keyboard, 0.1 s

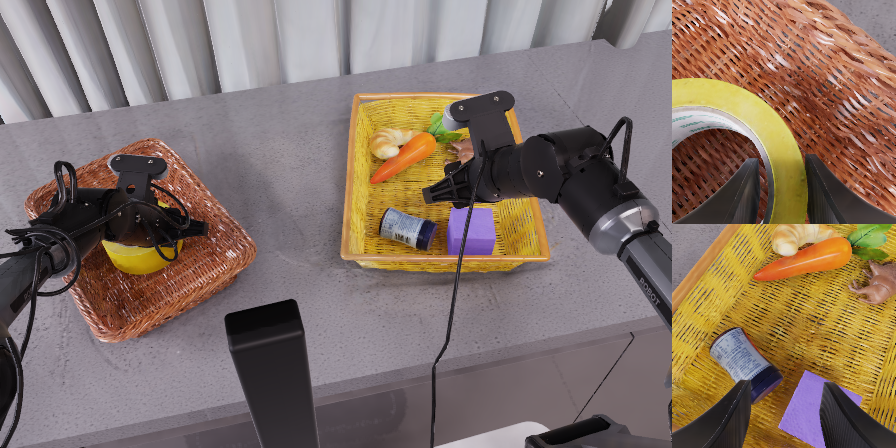R 150 534 535, -24 74 62, 94 0 35, 37. L -264 644 556, 7 82 57, 99 0 -12, 22. Camera 698, -2 75 66, 100 3 0

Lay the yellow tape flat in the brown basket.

L> x22
